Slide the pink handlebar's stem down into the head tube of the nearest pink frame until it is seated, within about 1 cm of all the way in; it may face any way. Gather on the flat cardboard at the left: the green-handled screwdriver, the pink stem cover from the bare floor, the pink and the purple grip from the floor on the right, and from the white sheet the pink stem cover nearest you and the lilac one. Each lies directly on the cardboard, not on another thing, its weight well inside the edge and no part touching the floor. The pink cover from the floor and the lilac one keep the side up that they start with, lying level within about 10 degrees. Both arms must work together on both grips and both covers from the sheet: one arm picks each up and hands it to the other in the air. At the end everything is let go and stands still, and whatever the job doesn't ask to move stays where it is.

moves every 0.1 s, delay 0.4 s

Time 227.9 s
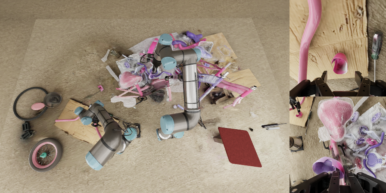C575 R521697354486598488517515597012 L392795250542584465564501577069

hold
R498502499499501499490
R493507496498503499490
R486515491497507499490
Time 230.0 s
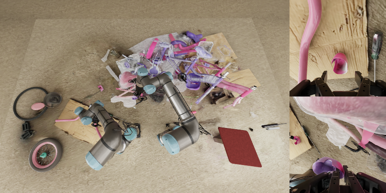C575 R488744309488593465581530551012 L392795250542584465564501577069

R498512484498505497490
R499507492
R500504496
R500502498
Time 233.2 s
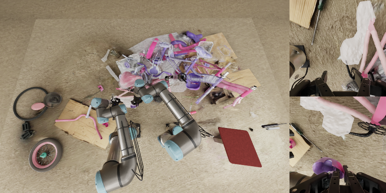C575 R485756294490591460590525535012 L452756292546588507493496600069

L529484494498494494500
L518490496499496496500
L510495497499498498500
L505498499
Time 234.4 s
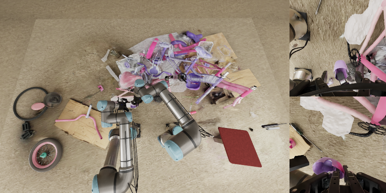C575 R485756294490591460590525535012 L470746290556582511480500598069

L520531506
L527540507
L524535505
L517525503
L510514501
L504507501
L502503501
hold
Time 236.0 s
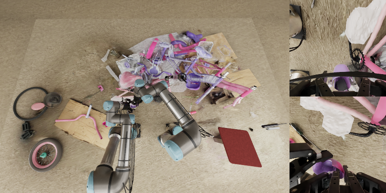C575 R485756294490591460590525535012 L477757292556582511480500598053

L500500499500500500460
hold
hold
hold
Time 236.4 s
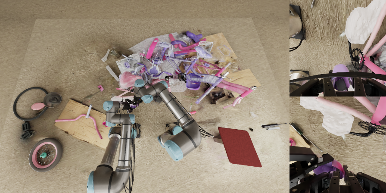C575 R485756293490591460590525535012 L477756292556582512480500598044

hold
R500500501500500500520
R500500501500500500520
R500500501500500500520
R500500501500500500520
R500500501500500500511
hold
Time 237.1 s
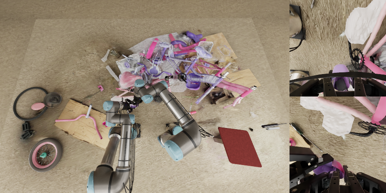C575 R485756293490591460590526535012 L477756292556582512480500598044

hold
hold
hold
hold
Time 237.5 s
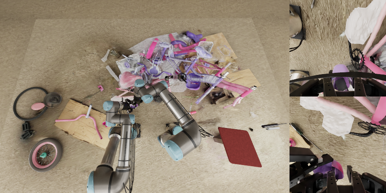C575 R485756294490591460590526535032 L477756292556582512480500598044

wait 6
R501495502
R501489505
R502484507
R502480509
R502481509
R502480509500499500522
R502480509500499500522
R503479510500500500522
R503478510500500500522
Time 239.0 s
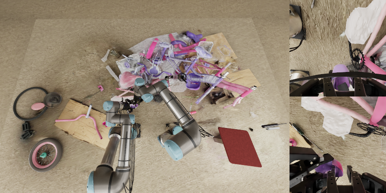C575 R486752295490591460590525535032 L477756292556582512480500598044

R503480509500500500508
R502485507
R501490505
R500495503
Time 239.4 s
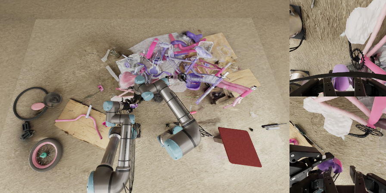C575 R486747298490591460590525535054 L477756292556582512480500598044

R500497501
hold
hold
hold
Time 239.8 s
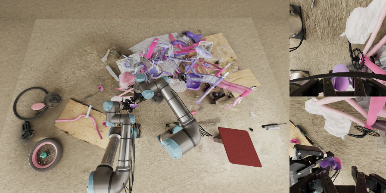C575 R487744299490591460590525535054 L477756292556582512480500598044

hold
L497502501499498500490
L487505502498491500490
L471511504496481501490
L452517504493468502490
L433523502490456503490
L417528496488445503490
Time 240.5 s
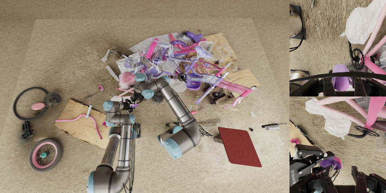C575 R487743299490591460590525535054 L477757292556582512479500598044

L404532488487436502490
L395534477487429501490
L392535465487425500490
L393534454488423499490
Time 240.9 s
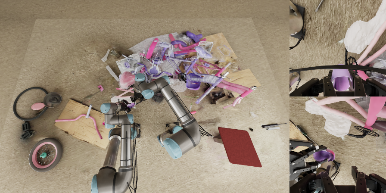C575 R487743299490591460590525535054 L464761293549584522453505588044

L400532445490425498490
L411529440492429497490
L425525440494437497490
L440520446495447497490
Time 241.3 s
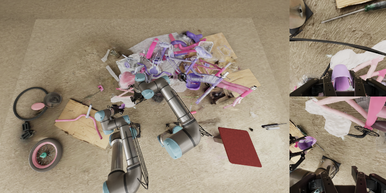C575 R487743299490591460590525535054 L439769288531588536412512545044

L457515458497461498490
L473510472498474498490
L485506483499485499490
L493503491499492499490
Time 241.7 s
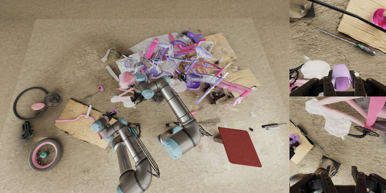C575 R487743299490591460590525535054 L418776274509590542402515489044

L497501495500496500490
L499501498
hold
hold
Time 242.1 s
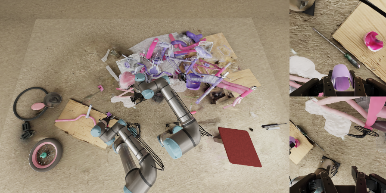C575 R487743299490591460590525535054 L412778268502591542406516469044

L497500499499499500490
L488502498498495501490
L475505496496488501490
L459508494495480502490
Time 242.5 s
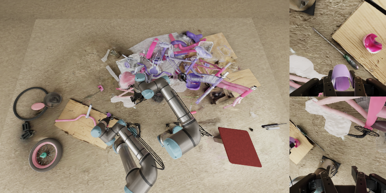C575 R487743299490591460590525535054 L412778267501591542407516467044

L442512490493471503490
L428516484492463505490
L415519478492456506490
L406521471492450508490
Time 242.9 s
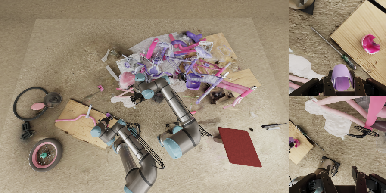C575 R487743299490591460590525535054 L408779267498592540409515461044

L401523464493446509490
L399524457494443511490
L400525451496441513490
L405525446498442514490
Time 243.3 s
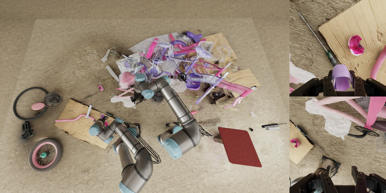C575 R487743299490591460590525535054 L390783263483594531426508434044

L412524442499444516490
L422523441500447516490
L433521443501452516490
L446518448501459515490
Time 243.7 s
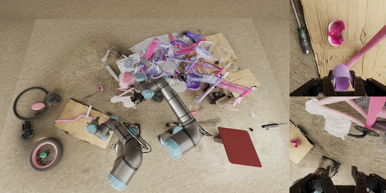C575 R487743299490591460590525535054 L366789252463592513465499406044

L458515457502467513490
L470511468501476510490
L481507480501485506490
L489504489500491504490
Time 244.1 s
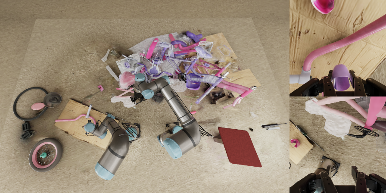C575 R487743299490591460590525535054 L348794238450586494508497400044

L494502495500496502490
L497501498
hold
hold
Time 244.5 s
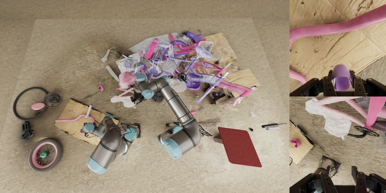C575 R487743299490591460590525535054 L341797231445582484527500404044

hold
L499506501
L500511501
L500516500
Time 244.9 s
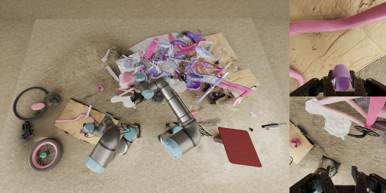C575 R487743299490591460590525535054 L340797230445582483529500404044

L500519500
L501521500
L501521500
L501519500
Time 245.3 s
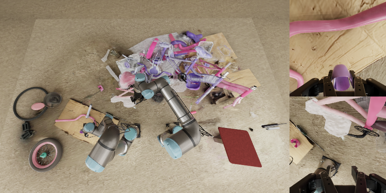C575 R487743299490591460590525535054 L340798230445582483529500404044

L501516500
L501514500
L501513500
L501510500
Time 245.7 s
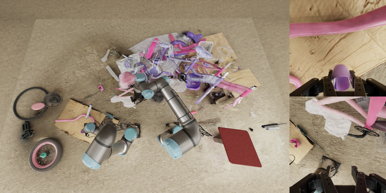C575 R487743299490591460590525535054 L340803231445582483529500404044

L502507500
L502504500500500500522
L502502500500500500522
L501501500500500500522
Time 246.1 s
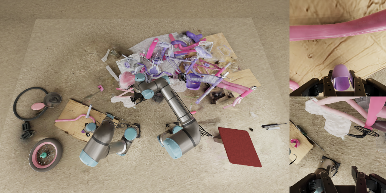C575 R487743299490591460590525535054 L340807231445582483529500404044

L501501500500500499522
L501500500500500499518
hold
hold
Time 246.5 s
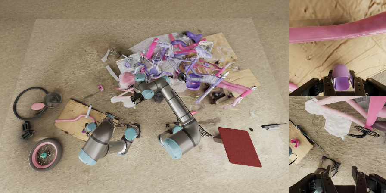C575 R487743299490591460590525535054 L340807230445582483529500404048

hold
hold
hold
hold
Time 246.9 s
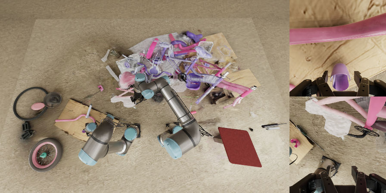C575 R487743299490591460590525535054 L341808230445582483528499404065

hold
L500495500
L500489500
L500483500
L500479500
L500482500
L500481500
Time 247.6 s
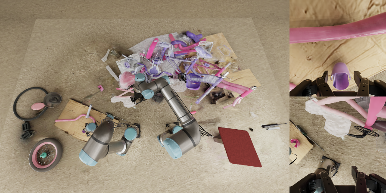C575 R487743299490591460590525535054 L340807230445582483529500404065

L500480500
L500479500
L500477500
L500481500
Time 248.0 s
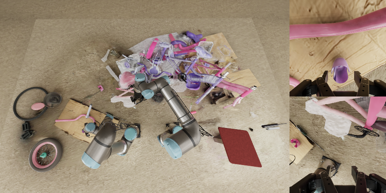C575 R487743299490591460590525535054 L340802231445582484529500404065

L500487499
L500492499
L500496499
hold
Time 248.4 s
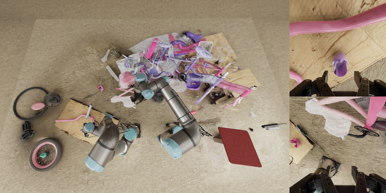C575 R487743299490591460590525535054 L340797231445582484529500404065

hold
hold
hold
hold
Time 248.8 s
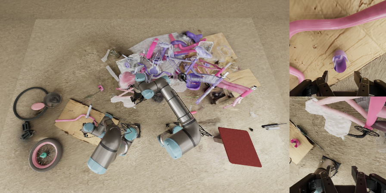C575 R487743299490591460590525535054 L340795230445582483529500404065

R505501503501502500500
R520503510502508499500
R543506518503517497500
R569510526505529495500
R595516530506540492500
R617523528507550490500
R596520520506541492500
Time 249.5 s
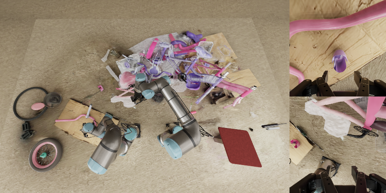C575 R489744301489591461591525532054 L340795230445582483529500404065

R606527513506546491500
R612534504506551490500
R622543495506559489500
R597536492505548491500
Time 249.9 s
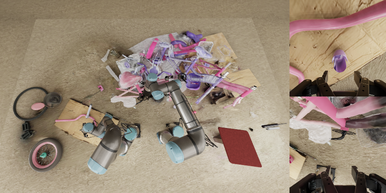C575 R512747308483594470598518501054 L340795230445582483529500404065

R595542484505551490500
R590546478504551490500
R587550473504553490500
R580551471504551490500
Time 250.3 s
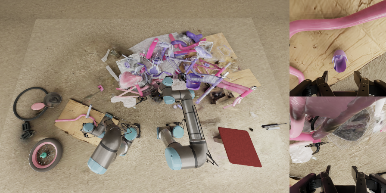C575 R539755309481597483592511461054 L340795230445582483529500404065

R566546472503545492500
R548537477502534494500
R531525484501522496500
R518515490501513498500
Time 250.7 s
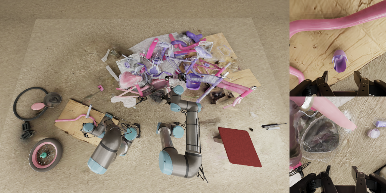C575 R560766304484599494568506427054 L340795230445582483529500404065

R509508495501507499500
R504504497500503499500
R502502499
hold
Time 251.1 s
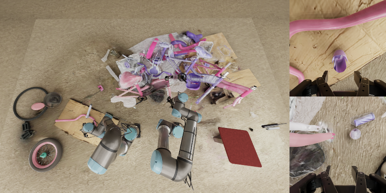C575 R571774299488599499547505412054 L340795230445582483529500404065

hold
R504503501500503500500
R514508505500510501500
R530516509499520502500
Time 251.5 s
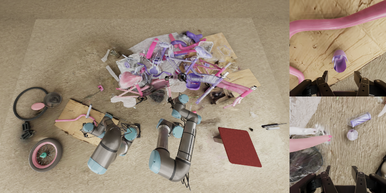C575 R572775298489599500544505411054 L340795230445582483529500404065

R548525512499532503500
R565534512498544505500
R580540508498553506500
R589545501498559506500
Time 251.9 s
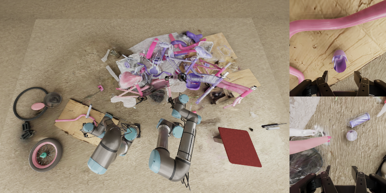C575 R574776298489599500540505409054 L340795230445582483529500404065

R592546493498562507500
R589545485498561507500
R581542479499557506500
R567535478499549506500
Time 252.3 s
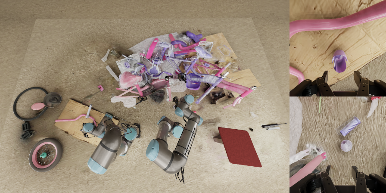C575 R590784301486599503504504400054 L340795230445582483529500404065

R550526481500537504500
R532517486500524503500
R518510492500514502500
R509505496500507501500
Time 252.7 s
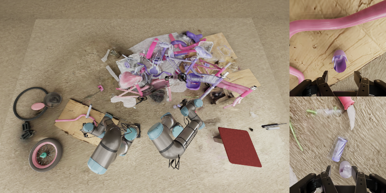C575 R611795298484598509455501411054 L340795230445582483529500404065

R504502499500503500500
hold
hold
hold
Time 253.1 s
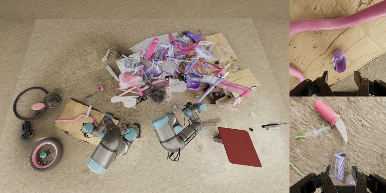C575 R619799294484598512438500421054 L340795230445582483529500404065

hold
hold
L499499501502497499500
L494496504508491497500
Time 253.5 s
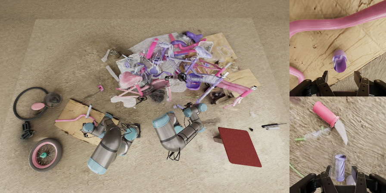C575 R619799294484598513437500422054 L340795230445582483529500404065

L489490506516482494500
L485482507524474491500
L484474507528467488500
L486469505528466487500
L490470503524471489500
L494477501516479492500
L497485500510487495500
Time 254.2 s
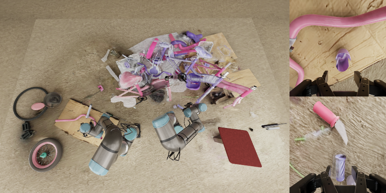C575 R619799294484598513438500422054 L338793232452587487543511411065

L498492500505493497500
L499496500503497499500
L499498500
hold
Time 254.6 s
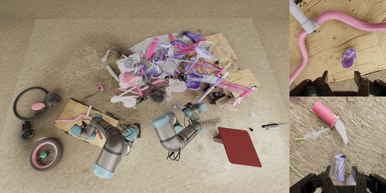C575 R619799294484598513438500422054 L335786233463593494563521426065

L499501507503497497500
L500508526510492490500
L504514551519484479500
L509517575527475468500
